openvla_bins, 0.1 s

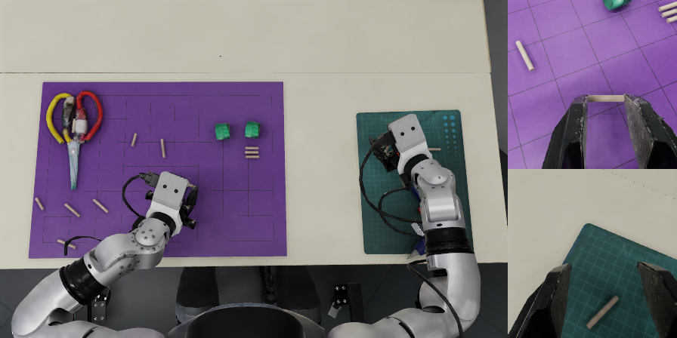R 256 -68 848, -28 -57 78, 89 -45 -1, 49. L -127 35 824, 25 -52 82, 93 35 -7, 25. Camera 864, 2 -18 -98

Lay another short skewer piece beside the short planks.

136 130 129 124 129 137 154 135 125 129 130 127 123 39
